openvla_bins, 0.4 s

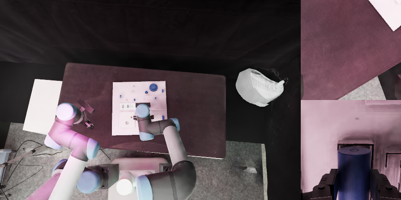R -44 131 1403, -1 26 97, 100 -3 1, 30. L -358 113 1146, -2 23 97, 78 61 -13, 85. Camera 1445, 1 -26 -97

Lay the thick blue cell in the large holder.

128 129 131 128 128 128 0 128 128 128 128 128 128 255
